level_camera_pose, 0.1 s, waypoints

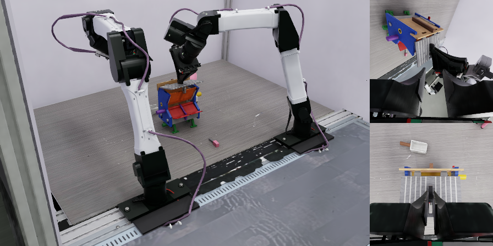R -13 548 1259, -36 73 58, 85 0 52, 8. L -127 489 1235, 63 60 49, 35 -78 52, 35. Camera 745, 0 50 86, 100 0 0
R497637565464573558585500552008 L468622559563560549535422552035

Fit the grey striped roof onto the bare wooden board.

R497637565464574557585500553000 L468622559563561548535422552035
